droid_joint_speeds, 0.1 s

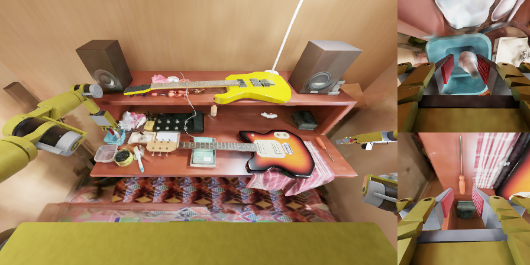R joints -64 52 -69 72 37 -85 -28, 532 -825 134, 50 0 -86, 0 100 0, 37. L joints -156 -80 123 -13 -36 70 4, 660 556 62, 13 0 -99, -2 -100 0, 41. Torso joints 356. Base. Head 0 49. Camera 62 0 750, 66 0 -75, 0 -100 0

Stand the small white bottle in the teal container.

[-0.07, 0.05, 0.00, -0.08, 0.00, 0.17, -0.08, 0.54, 0.05, 0.00, -0.11, -0.12, 0.03, 0.15, 0.29, 0.48, 0.055, 0.000, 0.000, 0.00, 0.00, 0.00]
